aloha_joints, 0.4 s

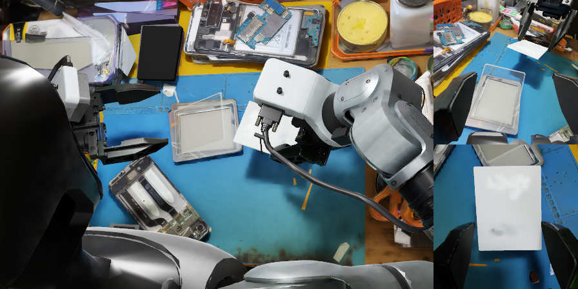R joints -30 -52 22 -27 22 51 59, 214 -80 60, 3 66 -75, 96 -24 -17, 56. L joints -4 35 6 -28 -25 33 -64, 214 71 100, 29 -92 -27, -92 -35 19, 68. Camera 5 -201 729, 26 28 -92, 13 -96 -26
[-0.069, 0.609, 0.111, -0.484, -0.438, 0.584, -1.116, 0.84, -0.531, -0.906, 0.381, -0.463, 0.375, 0.884, 1.032, 0.68]

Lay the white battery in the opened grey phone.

[-0.089, 0.564, 0.147, -0.447, -0.552, 0.675, -1.133, 0.83, -0.441, -0.834, 0.225, -0.379, 0.518, 0.811, 1.085, 0.54]
